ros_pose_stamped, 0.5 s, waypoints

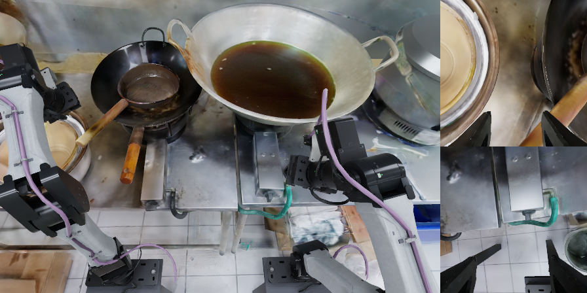R 176 -210 300, 46 15 -87, -12 -96 -23, 56. L 393 411 302, 53 7 -84, 48 -84 23, 39. Camera -117 4 856, 56 -3 -83, -2 -100 3
right_pose: {position: {x: 0.1759, y: -0.2100, z: 0.2996}, orientation: {x: -0.964, y: 0.088, z: -0.231, w: 0.101}}
right_gripper: {position: 0.0559}
left_pose: {position: {x: 0.3934, y: 0.4108, z: 0.3023}, orientation: {x: 0.920, y: 0.276, z: 0.276, w: 0.044}}
left_gripper: {position: 0.0392}

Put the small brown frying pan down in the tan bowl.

right_pose: {position: {x: 0.1760, y: -0.2100, z: 0.2996}, orientation: {x: -0.964, y: 0.087, z: -0.232, w: 0.101}}
right_gripper: {position: 0.0560}
left_pose: {position: {x: 0.4350, y: 0.3582, z: 0.3085}, orientation: {x: 0.954, y: -0.020, z: 0.299, w: 0.025}}
